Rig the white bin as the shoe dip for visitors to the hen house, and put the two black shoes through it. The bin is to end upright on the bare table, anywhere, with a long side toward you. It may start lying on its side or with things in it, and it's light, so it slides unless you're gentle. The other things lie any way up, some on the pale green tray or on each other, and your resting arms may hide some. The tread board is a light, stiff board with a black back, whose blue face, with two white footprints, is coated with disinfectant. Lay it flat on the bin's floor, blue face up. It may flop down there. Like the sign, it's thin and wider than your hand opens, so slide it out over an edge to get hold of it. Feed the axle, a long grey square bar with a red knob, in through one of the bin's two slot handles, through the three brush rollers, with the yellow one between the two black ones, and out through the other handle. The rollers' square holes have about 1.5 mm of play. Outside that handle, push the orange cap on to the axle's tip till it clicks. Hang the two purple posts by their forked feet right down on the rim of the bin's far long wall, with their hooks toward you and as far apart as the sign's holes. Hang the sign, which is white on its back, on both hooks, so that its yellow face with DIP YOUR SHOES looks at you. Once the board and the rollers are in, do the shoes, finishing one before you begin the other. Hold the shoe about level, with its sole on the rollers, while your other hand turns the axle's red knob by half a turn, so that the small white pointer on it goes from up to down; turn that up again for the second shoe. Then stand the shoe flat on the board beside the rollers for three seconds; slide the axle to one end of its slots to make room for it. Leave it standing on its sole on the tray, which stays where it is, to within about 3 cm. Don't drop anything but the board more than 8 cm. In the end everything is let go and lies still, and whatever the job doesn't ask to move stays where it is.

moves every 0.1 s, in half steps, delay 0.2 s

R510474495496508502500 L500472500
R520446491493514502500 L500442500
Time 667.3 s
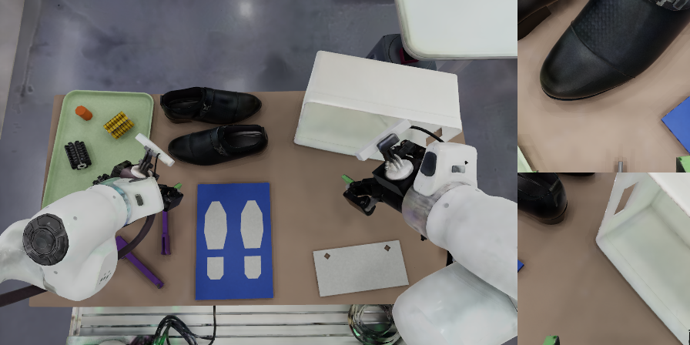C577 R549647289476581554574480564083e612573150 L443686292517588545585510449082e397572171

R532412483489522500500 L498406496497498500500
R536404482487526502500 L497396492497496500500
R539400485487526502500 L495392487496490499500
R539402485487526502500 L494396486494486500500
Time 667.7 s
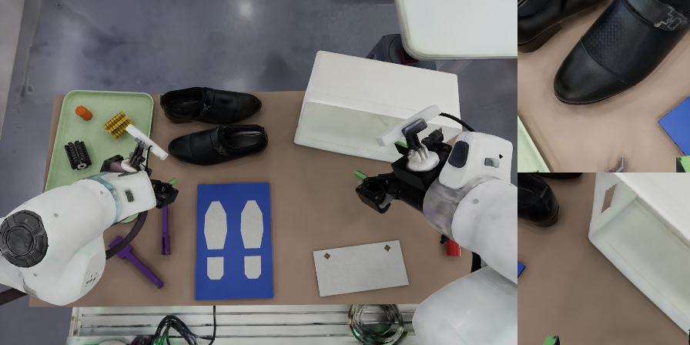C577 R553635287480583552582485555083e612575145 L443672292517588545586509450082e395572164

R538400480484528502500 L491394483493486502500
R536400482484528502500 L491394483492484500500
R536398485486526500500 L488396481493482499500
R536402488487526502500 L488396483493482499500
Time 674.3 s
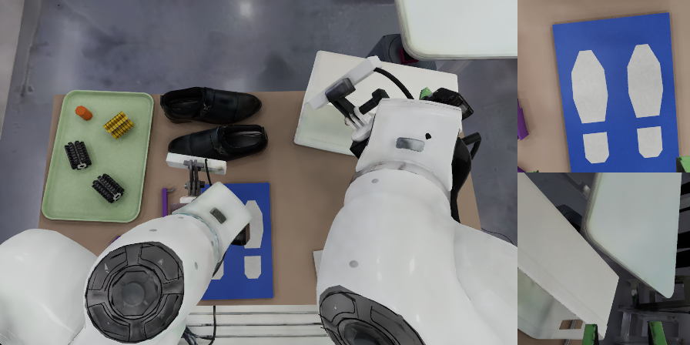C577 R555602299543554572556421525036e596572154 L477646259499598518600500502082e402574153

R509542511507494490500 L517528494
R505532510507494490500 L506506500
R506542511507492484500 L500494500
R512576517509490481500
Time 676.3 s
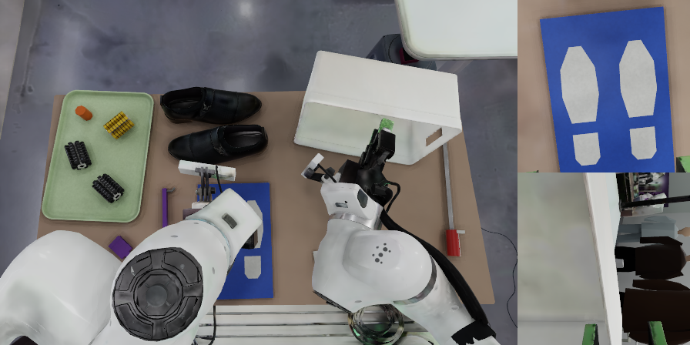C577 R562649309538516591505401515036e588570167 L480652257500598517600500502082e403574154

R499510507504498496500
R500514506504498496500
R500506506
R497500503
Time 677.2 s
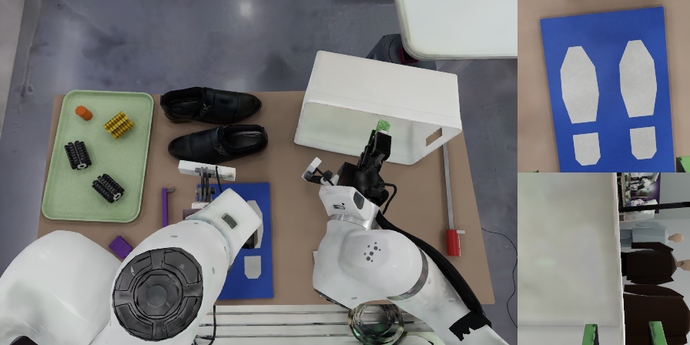C577 R563652310537513592502401513036e588570171 L480652257500598517600500502082e403574154

hold
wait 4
R508504518 L502524518
R517506538 L504548537
R514506535 L502544535
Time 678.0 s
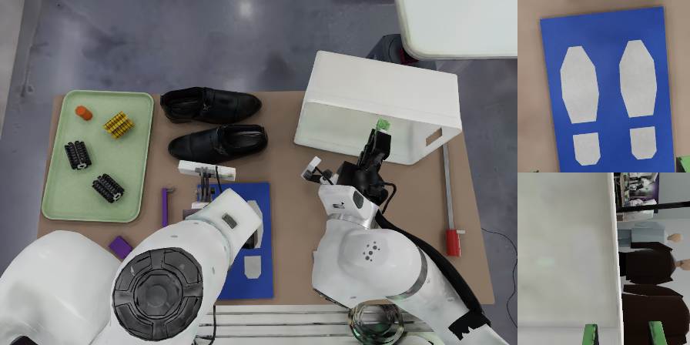C577 R563651310537513592502401513036e588570172 L480652258500598517600500502082e403574155

R508504524 L504540534
R503500514 L502538535
R508502521 L504558548
R506504520 L505546538
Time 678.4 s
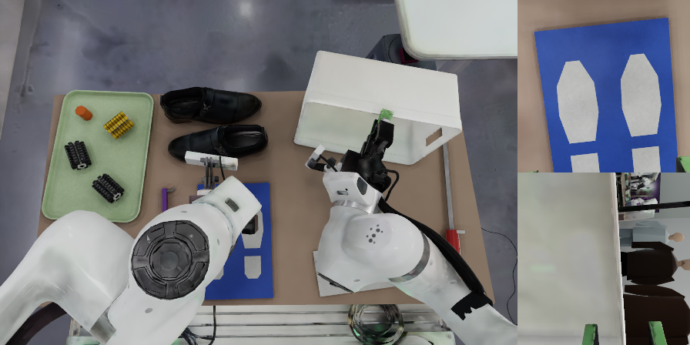C577 R565652316537513592502401513036e589570178 L480662265500598517600500502082e405573162

R505502518 L505536535
R508500518 L504538537
R511502524 L504560548
R508504518 L505546538
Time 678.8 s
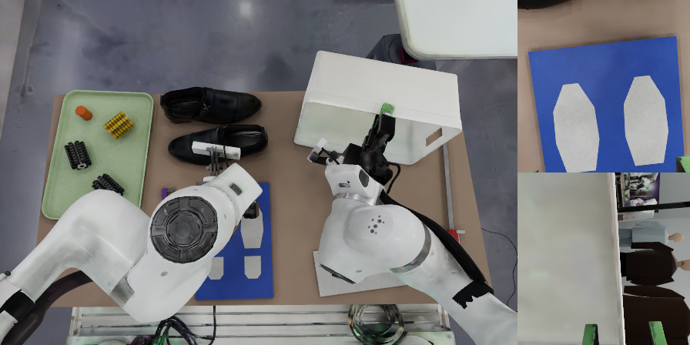C577 R567653320537513592502401513036e589570181 L481671272500598518600500502082e408572172

R502500507 L507534534
L505538535
L506560549
L505546541
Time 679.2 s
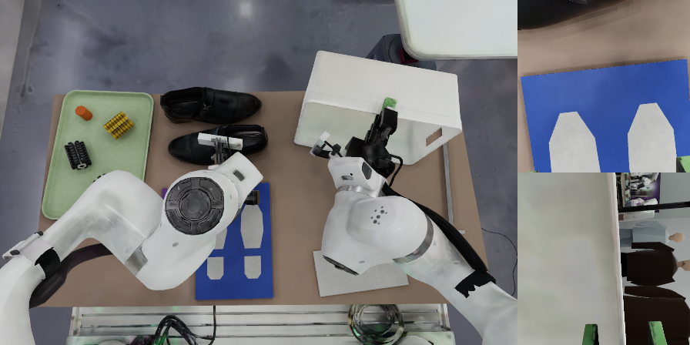C577 R568654323537513592502401513036e590570184 L481680278500598517600500502082e409573181

L504536537
L504538537
L507560548
L507546539
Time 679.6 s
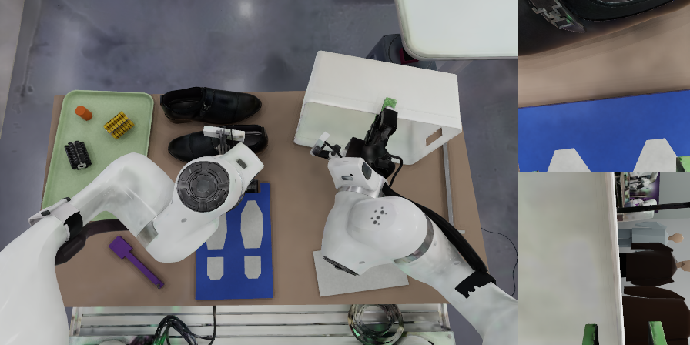C577 R568653323537513592502401513036e590570184 L482690287500598517600500502082e411576195

L504538534
L502536530
L504552534
L506550525
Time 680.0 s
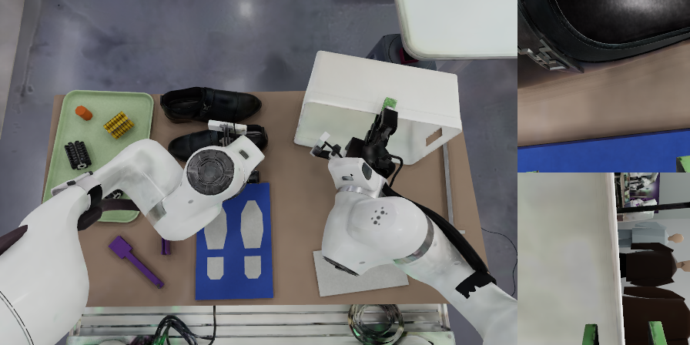C577 R568653323537513592502401513036e590570184 L482699293500599517600500502082e412579204

L503532511
L503522503
L502524504
L500524506
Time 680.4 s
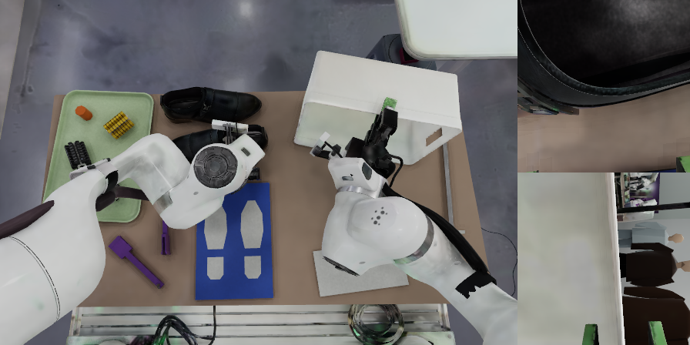C577 R568653323537513592502401513036e590570183 L483708296500599517600500502082e413584212

L502518504
L502512504
L502510504
L502512504
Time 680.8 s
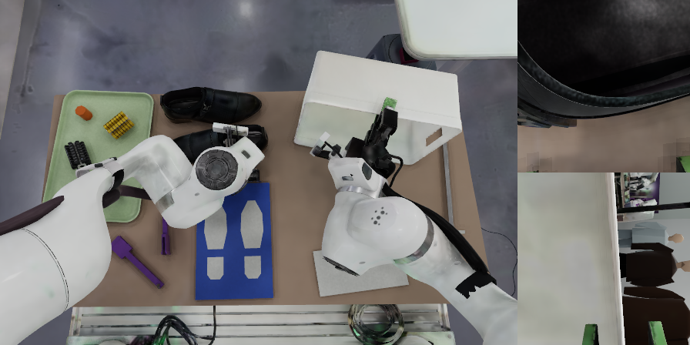C577 R568653323537513592502401513036e590570183 L483712297500599517600500502082e414585214

L503512503
L503510503
L502506504
L502502504
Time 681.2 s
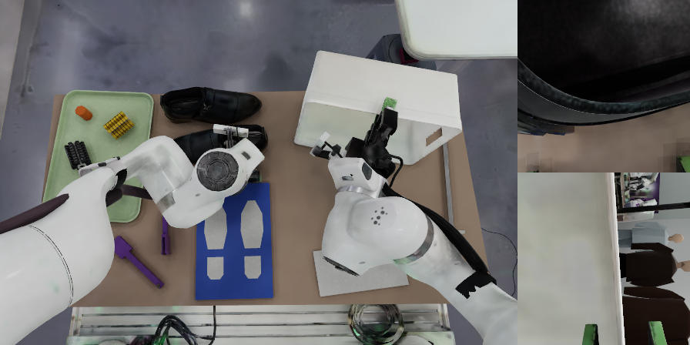C577 R568653323537513592502401513036e590570183 L483714296500599517600500502082e414586215

L502500504
L502502504
hold
hold
hold
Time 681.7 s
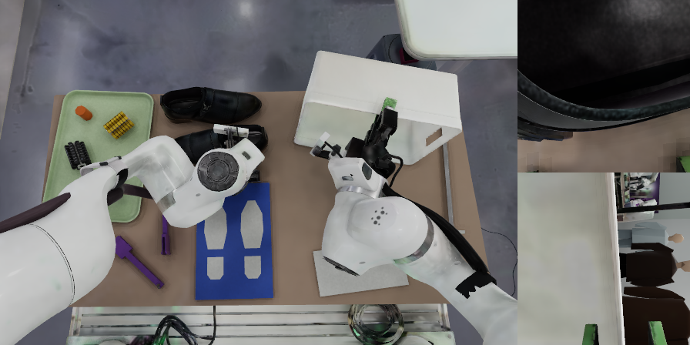C577 R568653323537513592502401513036e590570183 L483715297500599517600500502082e414586216

hold
hold
R500500500500500500464 L500496500
R500500500500500500464 L500494500
R500500500500500500466 L500494494
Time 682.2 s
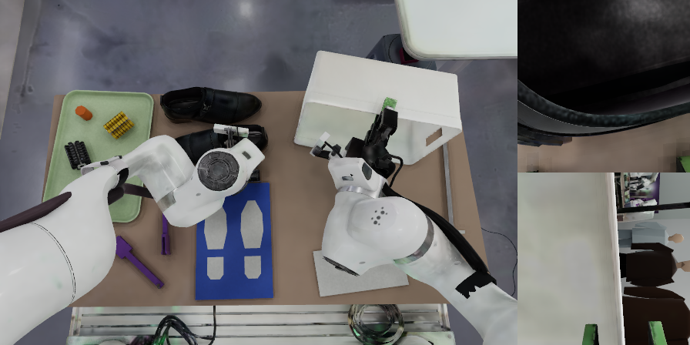C577 R568653323537513592502401513034e590570183 L483715297500598517600500502082e414586216

R500500500500500500476 L500498489
R500500500500500500485 L500500483
R500500500500500500493 L499498480
R500486500492498500500 L501498476
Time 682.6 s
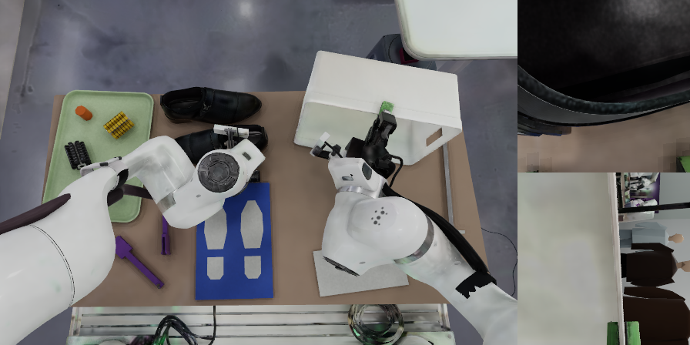C577 R568654322537513592502401513005e590570183 L483714296500598518600500502082e414585215

R499474499480496501500 L501498470
R499464499470496502500 L502500466
R499462499469496501496 L499500463
R499472501469496501496 L499500460
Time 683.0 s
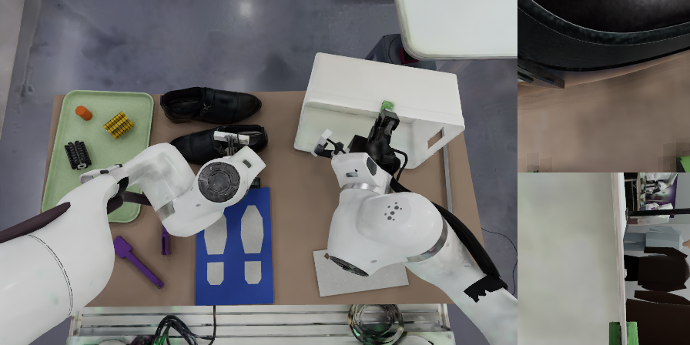C577 R567650322534525591503403525005e590570178 L483714291500598518600500502082e414584212

R497478500469494501496 L500498459
R499484499469494501496 L500498465
R497488497469496501496 L501498470
R494494497467496500496 L501500476
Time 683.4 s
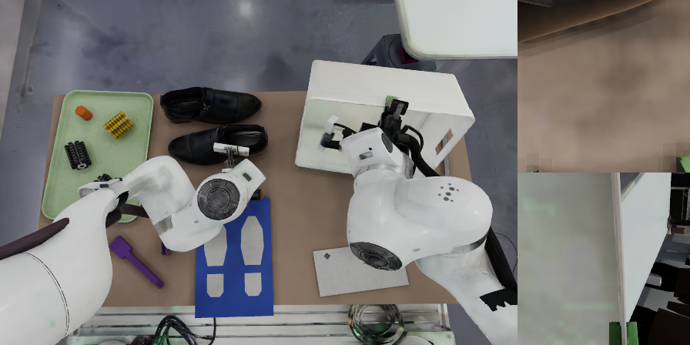C577 R567646322530545584502412547005e591569173 L483714284500598518600500502082e414582208

R491498497467494500496 L499500477
R490506499468494502496 L499500480
R492510500468494502496 L500500486
R487514499466494501496 L500480494
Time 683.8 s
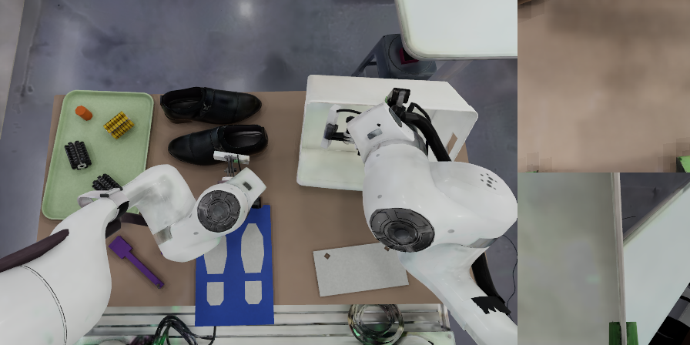C577 R566646321527563573500424565005e593569174 L483714280500598518600500502082e414580205

R487516499466494501496 L500462500
R487518499470496499496 L495442485
R487520502475496501496 L496440466
R489516500480496501496 L497450459
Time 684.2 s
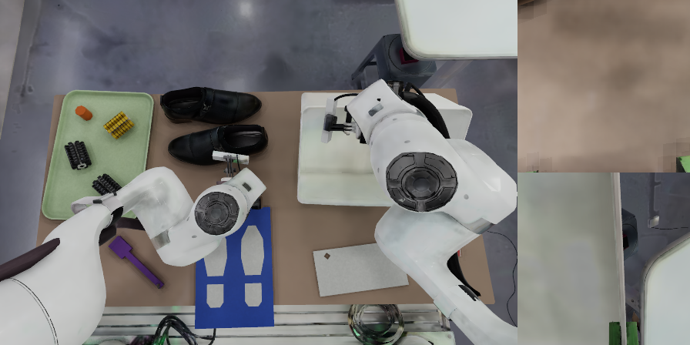C577 R564649320524577559498439579005e595569178 L483709279500598518600500502082e413578201

R489518500482496502496 L496450461
R490518499480496501496 L495448459
R487522499477496501496 L496440452
R490512502484498502496 L496458466
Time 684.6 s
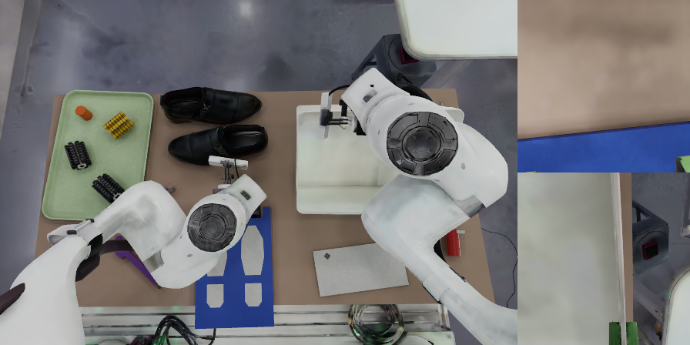C577 R562654319522586547496453588005e595570184 L483696271500598518600500502082e411574187

R489516503486498500496 L496464466
R487522499483496500496 L497462462
R484530499477496501496 L496442449
R489516503486498500496 L496456461
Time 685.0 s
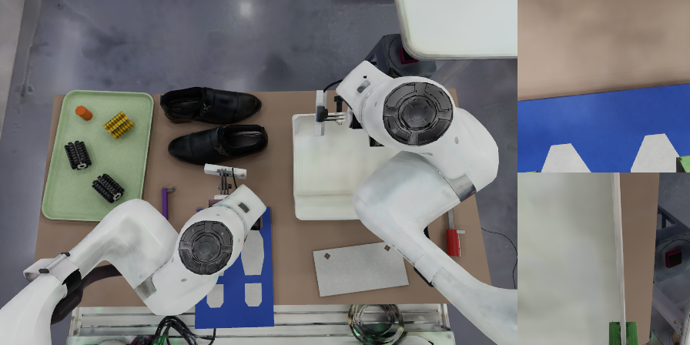C577 R560659319521591537495464593005e594570189 L483687264500598518600500502082e408572175

R489516500486498500496 L493468463
R484524496483496500496 L496468461
R483534498479496502496 L497448445
R487522505486498503496 L494460456
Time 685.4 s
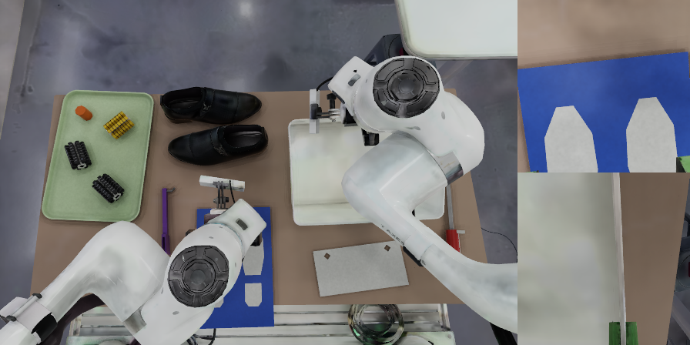C577 R558663319520594528493473596005e594572195 L482679258500598518600500502082e405572165

R487518502487498502496 L495470462
R487522496483496500496 L496468461
R481534496480496501496 L497448442
R484522502487498502496 L496460455
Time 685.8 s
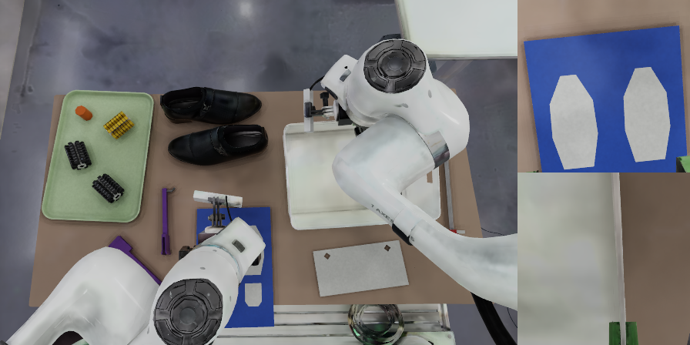C577 R556668318519596518492483598005e593574201 L482671249500598518600500502082e401574155

R489516500489498500496 L496470461
R487516496486496500496 L497470462
R486524498486498500496 L497456451
R487520502490498502496 L494460456
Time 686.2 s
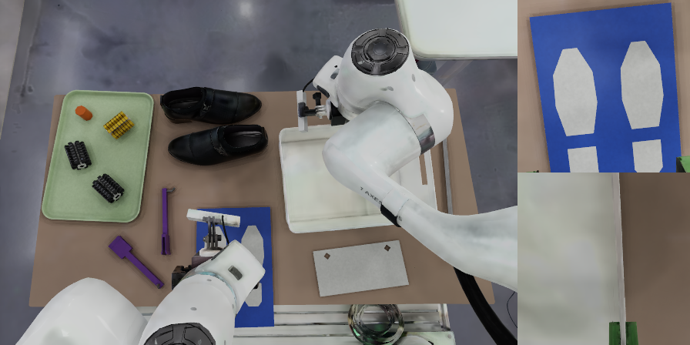C577 R553673318519598509490493599005e592576207 L481663240500598518600500502082e396576146

R490514499492498500496 L496478469
R490512496492498500496 L499484477
R490514499492498500496 L499482477
R493512499493498502496 L498484479
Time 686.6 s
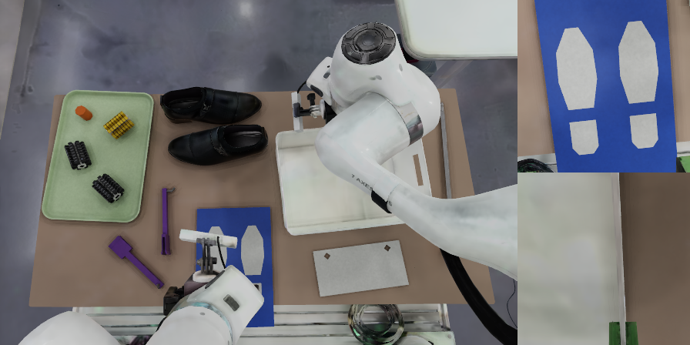C577 R551678318519598502488500599005e591579213 L481655232500598518600500502082e391579140

R491508497493500502496 L500490483
R493506499 L500492486
R493508499496500502496 L500490486
R496506499 L498492490
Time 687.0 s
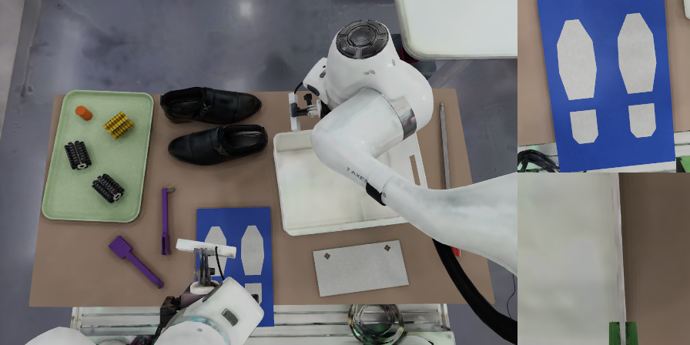C577 R550680318518598499488503599005e590580215 L481653230500598518600500502082e390580138

R494508497496498502496 L500498494
R494514497
R496512499
R497506497
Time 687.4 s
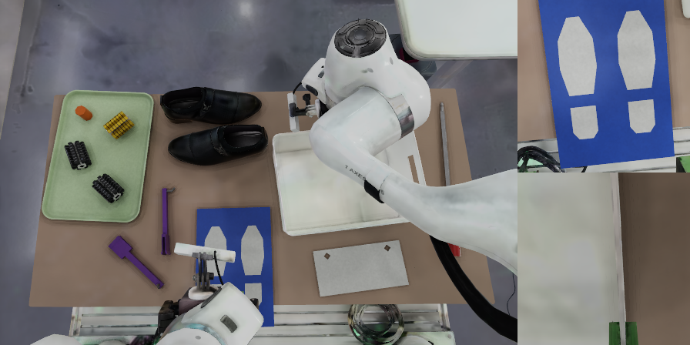C577 R550681318518598498487504599005e590581216 L480651228500598518600500502082e389580137

hold
hold
hold
hold
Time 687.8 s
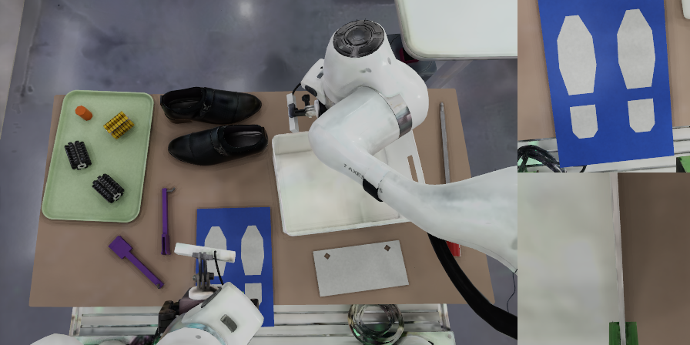C577 R549682318518598498487505599005e590581217 L481652228500598518600500502082e389580137

hold
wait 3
R500500500499500499540 L500500500500500500460
R500500500499500499540 L500500500500500500460
R500500503500500500540 L500500500500500500460
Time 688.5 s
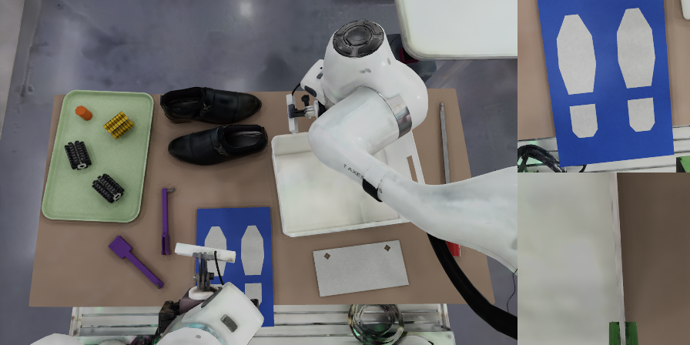C577 R549682317518598497487505599005e590581217 L481652228500598518600500502081e389580137

R500500503500500500540 L500500500500500500468
R500502503500500500533 L500500500500500500478
R500502500500500500525 L500500500500500500487
R500500500500500500517
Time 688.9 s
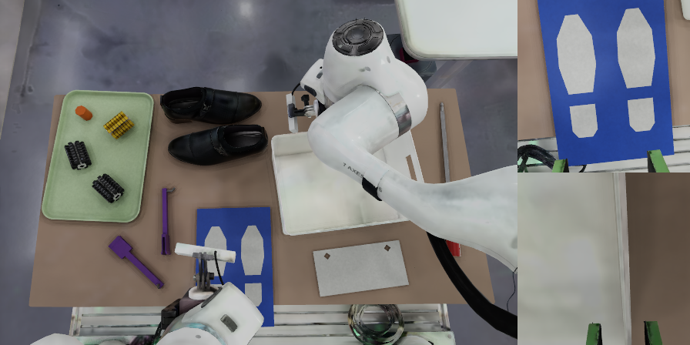C577 R549682318518598497487506599040e590582217 L481652228500598518600500502041e389580137

R501500501500500500508
R501500501
hold
hold
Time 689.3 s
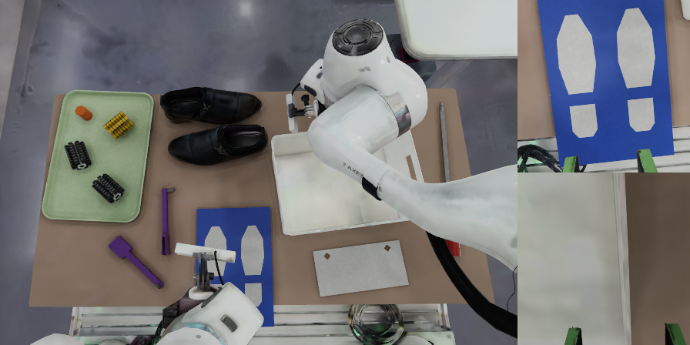C577 R549682318518598497487506599057e590582217 L481652228500598518600500502037e389580137

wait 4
R493470502
R487440502
R490450499
R493454496
R492452500
R492454500
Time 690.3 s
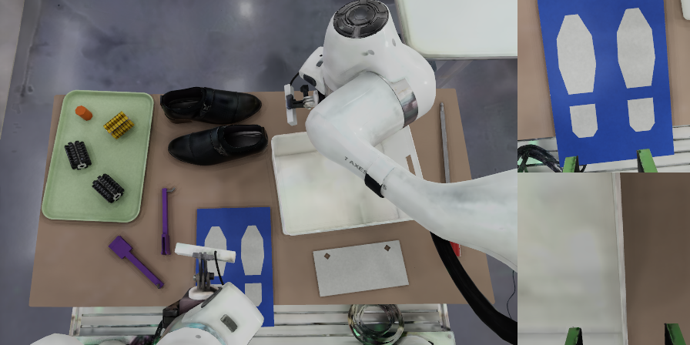C577 R548673318518598497487505599057e590581215 L481652228500598518600500502037e390580138

R497480494504528498500 L510506515503502508500
R501510499510556498500 L522512532505506515500
R499506501516580498500 L532514541508508521500
R496498499518598498500 L532514541508508521500
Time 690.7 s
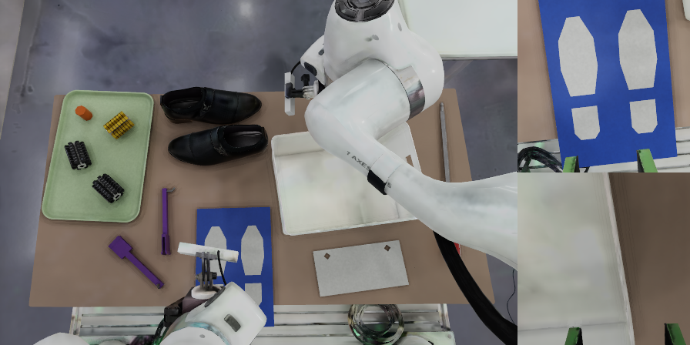C577 R547668318518598497508502600057e589581215 L482653230495598519600505499037e393578141

R498498496520604497500 L526512530509508520500
R500500497518604495500 L525514526509508520500
R500500497520604497500 L523514525508508521500
R499500499520606497500 L525516520509508522500
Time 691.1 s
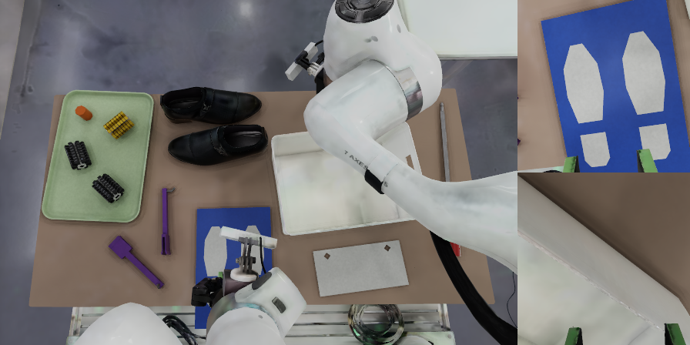C577 R547667319518598497574489566057e588581215 L488657237483595525598519493037e402575152

R499498499520606497500 L522516515509508522500
R497500497520606497500 L520516511509508520500
R498498496517588497500 L519516507509508520500
R498498496513572498500 L520516505509508520500
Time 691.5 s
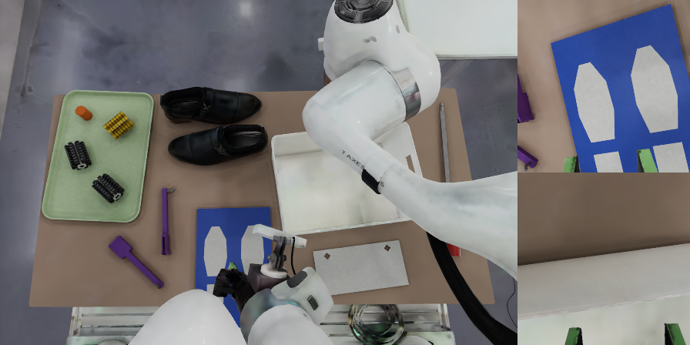C577 R547667319518598497598482503057e587581214 L492660240472591531594533488037e409573161

R510496490507548498500 L517518500509508520500
R522496482503528500500 L517520497509508520500
R532494472503528500500 L514520494511508521500
R536492468504536501500 L517520491511508521500
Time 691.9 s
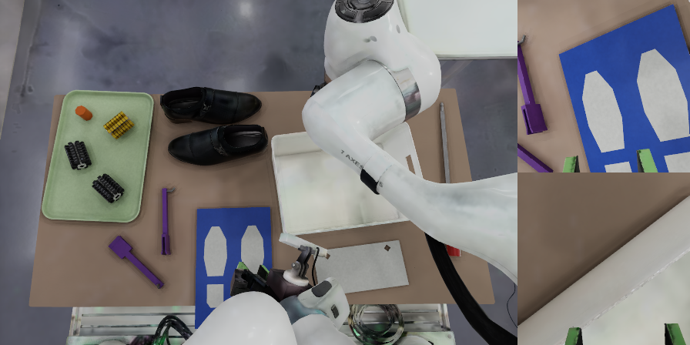C577 R549667317518598496588482455057e587580212 L495665239460583539586549484037e415574173

R537494466504538501500 L515518487509508520500
R537496466504536501500 L515518484509508520500
R537498466503536500500 L512518478509510520500
R537498466504536501500 L512522476509510520500
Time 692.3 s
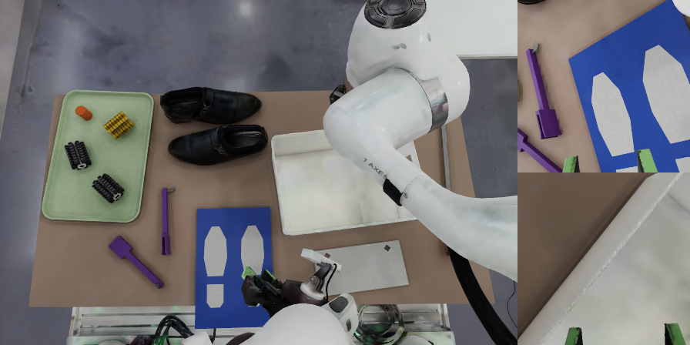C577 R556666311517598494572484433057e590576206 L498670236451574546576562482037e421576186

R537498469504536501500 L511522474509508520500
R537498466506536500500 L511520474509508520500
R536500468503538500500 L510522471509508520500
R536502468504538501500 L508522469510508518500
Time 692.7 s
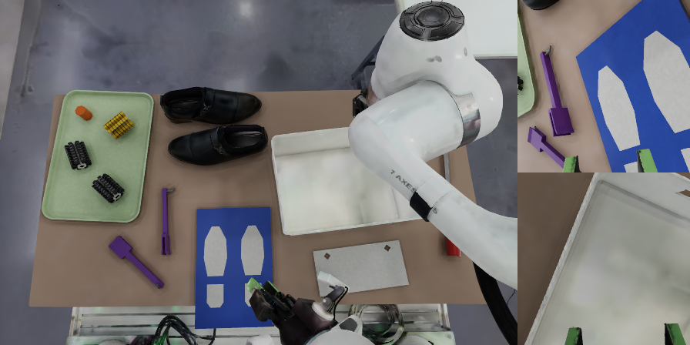C577 R564665305515599492552486416057e594573199 L499674230444564553565574480037e429581195

R537502469504536501500 L509522464512510519500
R537502466506536500500 L510522463511510521500
R536504465503538500500 L510524463509508520500
R537506469503538500500 L510524463509508520500
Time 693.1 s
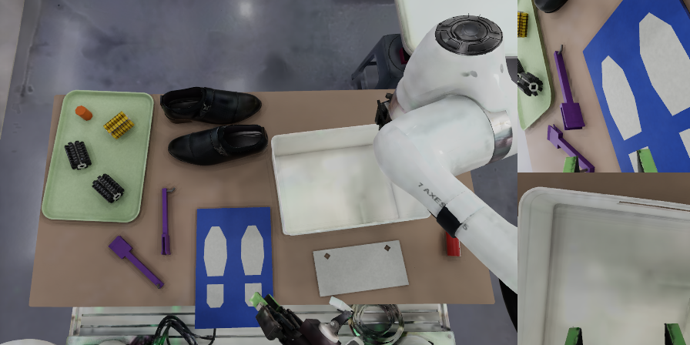C577 R572665298513599491526488404057e597571193 L500679222440551561551584481037e439588199

R537506469504536501500 L509522464509508520500
R536506468506536500500 L509522462510510518500
R536508465506536500500 L509524462510508518500
R536510468504536501500 L509524462509508520500
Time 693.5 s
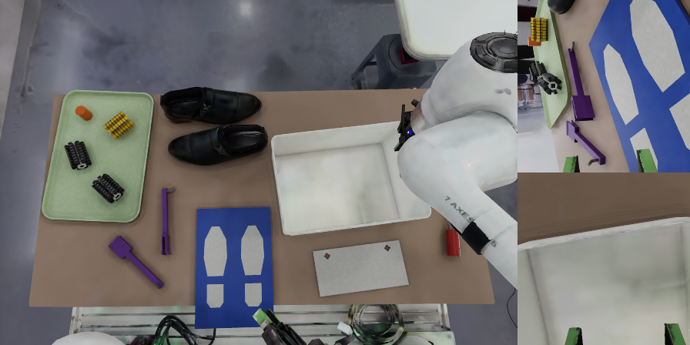C577 R580666292510599490499490400057e600570186 L501685214437539567537591482037e451596198

R537510469504538501500 L512524461509508520500
R539510468503538500500 L512522461509510520500
R536510468504536498500 L510524463509510520500
R534512469506536500500 L509530462510510518500
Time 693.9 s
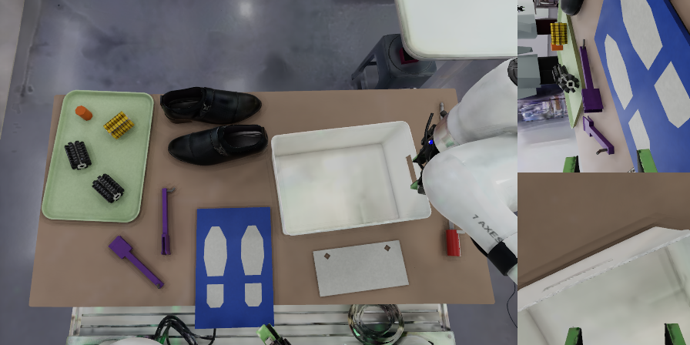C577 R588668286507599490471493405057e602569178 L502690205437525573522596486037e461605194

R537514469506536500500 L508540469509508517500
R537516466504538501500 L506546473508508515500
R536516468504538501500 L505550489506504508500
R536516468506536500500 L503552500
